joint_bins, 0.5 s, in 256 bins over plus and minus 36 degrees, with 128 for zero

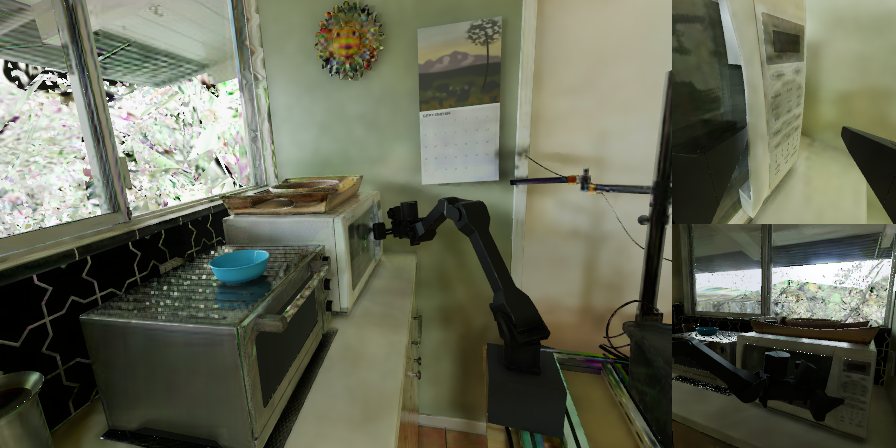R joints -51 129 90 32 -1 0, 414 -507 176, 63 -76 -12, -77 -64 0, 86. Camera 103 754 499, 38 -90 -22, -92 -37 -7

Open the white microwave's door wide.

127 131 133 126 128 127 255
